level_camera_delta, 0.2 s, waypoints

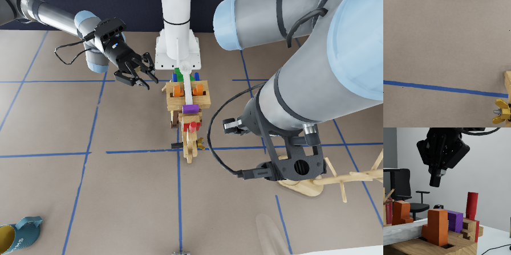R -108 404 337, 73 14 -67, -68 0 -74, 34. L 139 346 153, 3 98 21, -99 6 -14, 0. Camera 703, 4 91 41, 100 -5 0

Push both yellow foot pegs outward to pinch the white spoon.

R500500500500500500501 L528506506495501502499
